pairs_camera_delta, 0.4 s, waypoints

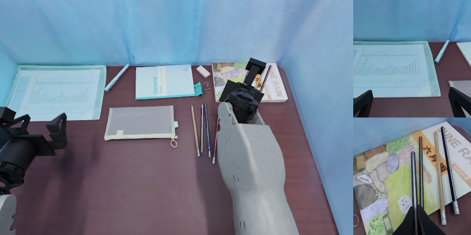R 207 -85 584, 34 -34 88, 89 41 -19, 6. L -327 2 454, -3 -68 73, 100 -1 3, 89. Camera 553, 0 -43 -90

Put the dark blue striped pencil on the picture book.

R: position x=-19 y=-36 z=+22 rotation rx=+0.2 ry=+0.2 rz=+1.0 grip=-6
